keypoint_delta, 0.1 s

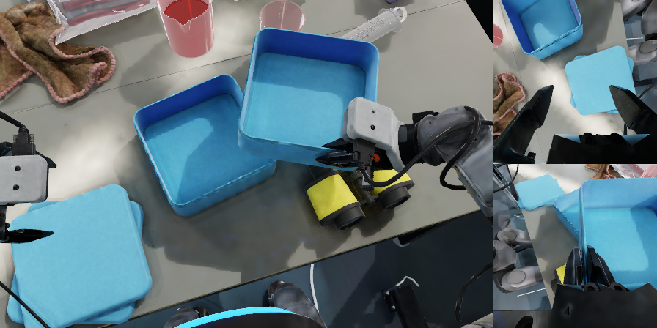R 106 530 223, -78 61 13, 16 -1 99, 5. L -256 513 157, 41 90 15, 7 13 -99, 81. Camera 667, 0 93 37, 100 0 0

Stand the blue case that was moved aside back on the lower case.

R464508508503502477496502468 L500500500500501495500500504
